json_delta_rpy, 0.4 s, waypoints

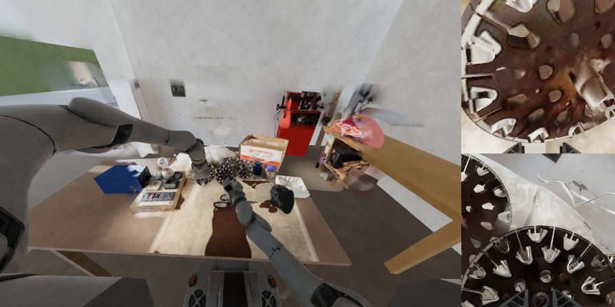R 514 49 76, 94 31 -17, 35 -77 54, 13. L 499 198 31, 31 6 -95, 21 -98 1, 24. Base. Camera -111 26 641, 85 0 -53, 0 -100 1

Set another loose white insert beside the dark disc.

{"right": {"position": {"x": 0.1, "y": -0.2, "z": 0.0}, "grip": 0.08}, "left": {"position": {"x": -0.2, "y": 4.8, "z": -9.4}, "rotation": {"roll": 0.2, "pitch": 0.3, "yaw": 0.3}, "grip": 0.21}, "base": {"forward": -0.2, "left": 0.1, "turn_left": 0.0}}
